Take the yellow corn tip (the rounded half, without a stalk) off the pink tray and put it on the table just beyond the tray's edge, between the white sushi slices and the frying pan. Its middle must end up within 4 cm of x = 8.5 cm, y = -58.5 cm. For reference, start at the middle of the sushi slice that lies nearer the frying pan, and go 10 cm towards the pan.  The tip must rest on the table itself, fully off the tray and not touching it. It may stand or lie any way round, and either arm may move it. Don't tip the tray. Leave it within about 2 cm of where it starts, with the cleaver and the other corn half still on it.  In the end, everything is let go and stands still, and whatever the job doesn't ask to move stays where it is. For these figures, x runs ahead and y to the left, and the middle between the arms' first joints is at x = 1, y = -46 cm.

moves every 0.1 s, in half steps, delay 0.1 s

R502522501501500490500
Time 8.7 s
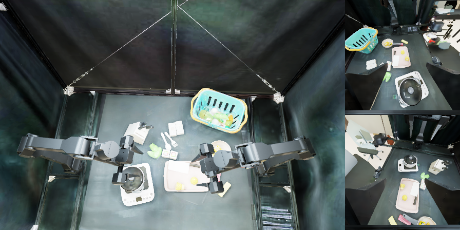C567 R527757299425565486482501598087 L474761306576564490488499401087

R503546503504500480500
R503578503505500466493
R505596505508500457493
R507604504507500452493
R507602506507500454500
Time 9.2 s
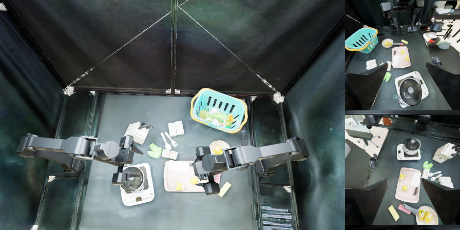C567 R528773300444582489482501598077 L474761306576564490488499401086

R505600504507500454492
R505602505509500455500
R507602504509500455494
R505600504507500454500
R504586501507500460495
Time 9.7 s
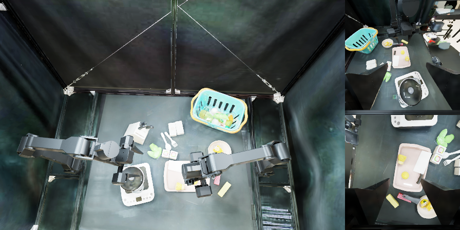C567 R530798301481598495484502599068 L474761306576564490488499401086

R503570503505500468500
R502548501504500478500
R502532501502500484500
R500514500502500494500
hold
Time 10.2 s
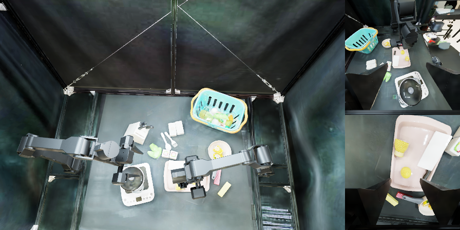C567 R531812301504600499484501599065 L474761306576564490488499401086

hold
hold
hold
R499510502
R501524502
R501530502
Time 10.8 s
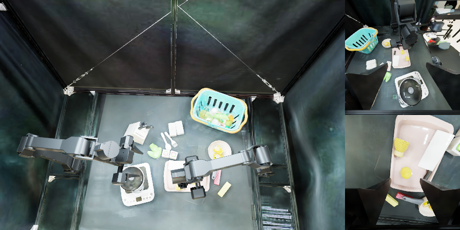C567 R531813301504600499484501599065 L474761306576564490488499401086

R501530502
R501524502
R501526502
R500528500
R500530500
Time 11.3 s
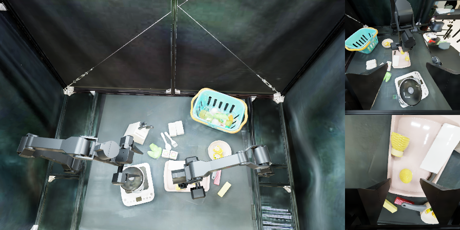C567 R532820302503600499484501599065 L474761306576564490488499401086

R500530500
R500528500
R500526500
R502514501500500500460
R502504501500500500460
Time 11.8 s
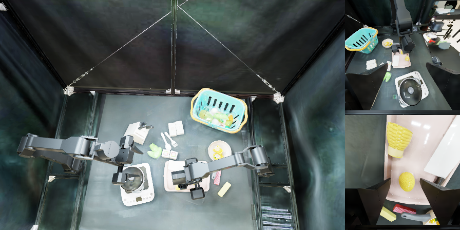C567 R532827302503600499484501599058 L474761306576564490488499401086

R501500498501500498460
R498500499500500500468
R500500500500500500471
R500500500500498500471
R500500500500500500471
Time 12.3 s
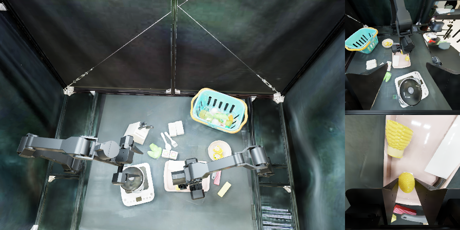C567 R532827302504600499484501599030 L474761306576564490488499401086

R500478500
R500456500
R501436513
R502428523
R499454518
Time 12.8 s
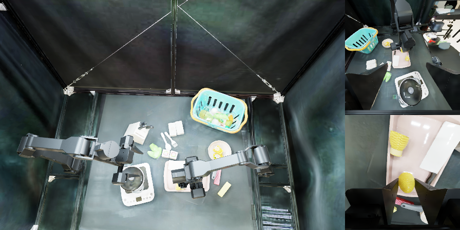C567 R532818303504600499484501599030 L474761306576564490488499401086

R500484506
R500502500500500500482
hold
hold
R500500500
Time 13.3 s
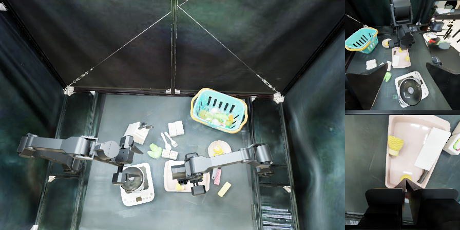C567 R531814305504600499484502599000 L474761306576564490488499401086

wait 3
R506496502500502500514
R512494503500504500513
R522492504500506500535
R527492506500508500520
R527496506500508500527
R523500507500508500512
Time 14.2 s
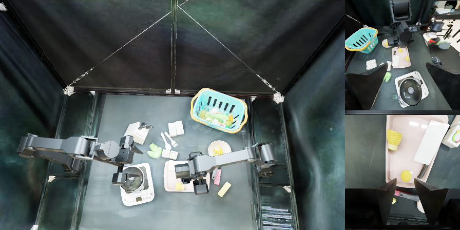C567 R536812306503600499488501599041 L474761306576564490488499401086

R513504504500504500514
R506508502
R502506501
hold
hold
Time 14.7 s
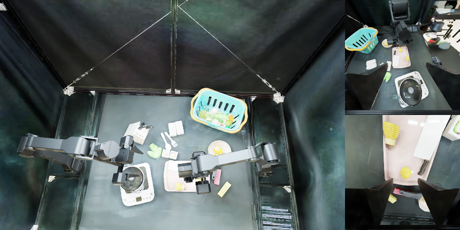C567 R538813306503600499491501600056 L474761306576564490488499401086

hold
R500512500
R501524502500502500500
R501530502
R501530502
R502522501
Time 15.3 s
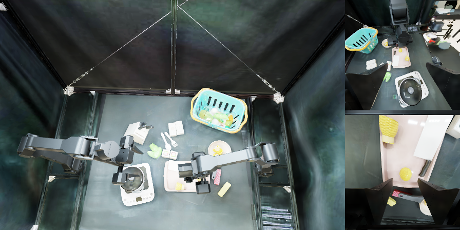C567 R538817307503600499492501600056 L474761306576564490488499401086

R502524501
R500528500
R500532500
R500530500
R500526500
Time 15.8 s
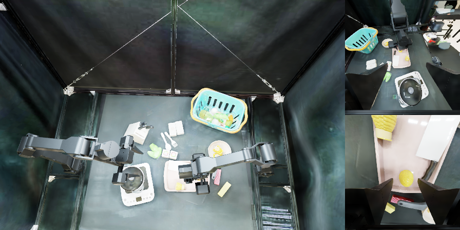C567 R539824307503600499492501600056 L474761306576564490488499401086

R500522500
R500514500501500498460
R502506501501500498460
R501500498500500500460
R501500498500500500469
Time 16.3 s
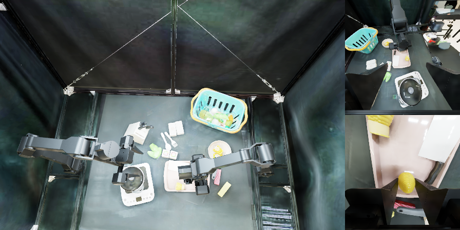C567 R539828307504600499492501600031 L474761306576564490488499401086

R500500500500500500470
R500500500500500500470
hold
R500478500
R500456500
R499436512
R497430524
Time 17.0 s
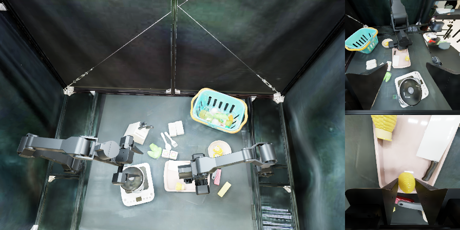C567 R539822307504600499492501600030 L474761306576564490488499401086

R496454520
R498484506
hold
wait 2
R497494524500504500490
R494490550500506500490
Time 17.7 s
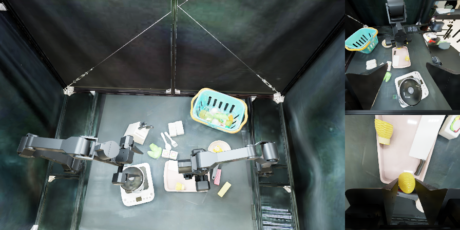C567 R538814310503600499492501600030 L474761306576564490488499401086

R488490584500512500490
R487492604500512500490
R486520608500514500490
R486546600500514500490
R493562562500508500490
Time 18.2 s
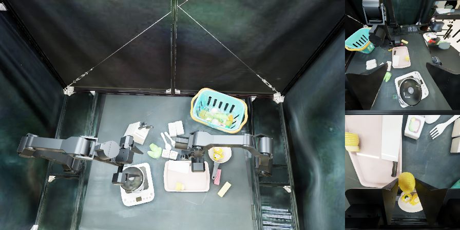C567 R535815332503600498503502600030 L474761306576564490488499401086

R496562528500504500490
R500548506
R499532502
R500518500
R500514500
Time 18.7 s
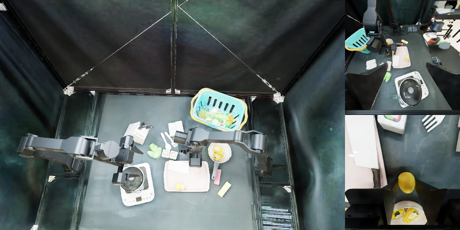C567 R535827338504600498506502600030 L474761306576564490488499401086

R500506500
hold
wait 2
R500502500498500499525
R500500500500500500525
R500502500500500500524
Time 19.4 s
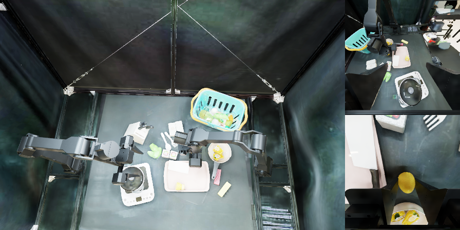C567 R535828338504600498506502600040 L474761306576564490488499401086

hold
hold
hold
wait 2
R500470500
R500442500
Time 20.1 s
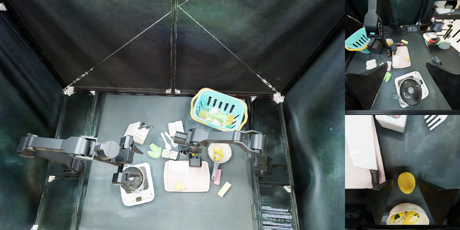C567 R534828338503600498506502600055 L474761306576564490488499401086

R504410499500500500530
R509394498500500500530
R516400496500500500519
R523414494
R516454496
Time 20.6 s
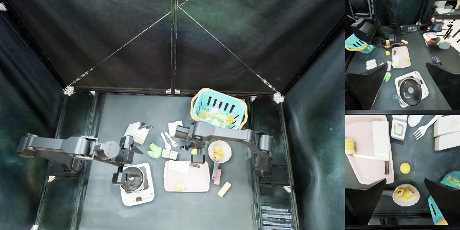C567 R536806338504600498506502600087 L474761306576564490488499401086

R506484500
hold
hold
hold
hold
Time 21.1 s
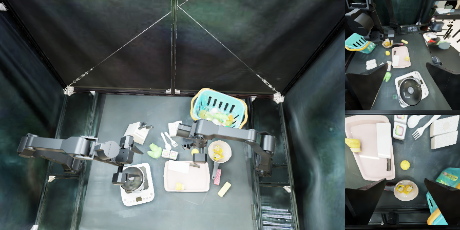C567 R537802337504600498506502600086 L474761306576564490488499401086

hold
hold
hold
hold
hold
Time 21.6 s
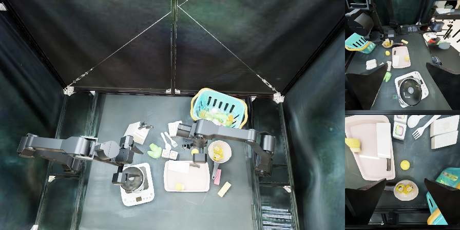C567 R537802337504600498506502600086 L474761306576564490488499401086

hold
hold
hold
hold
hold
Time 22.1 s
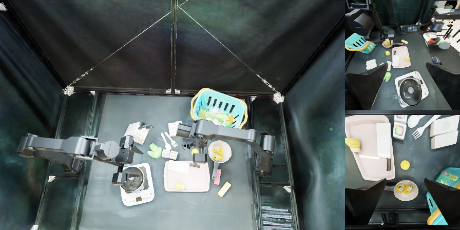C567 R537802337504600498506502600086 L474761306576564490488499401086

done
